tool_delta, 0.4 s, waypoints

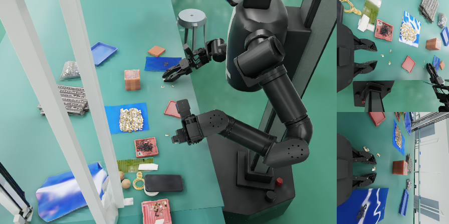R -24 1073 1281, -87 45 -22, -25 0 97, 31. L 50 1002 781, -16 85 50, 95 0 30, 33. Camera 1083, 0 73 69, 100 0 0

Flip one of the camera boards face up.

R496499497499499501496 L501500500500500500499
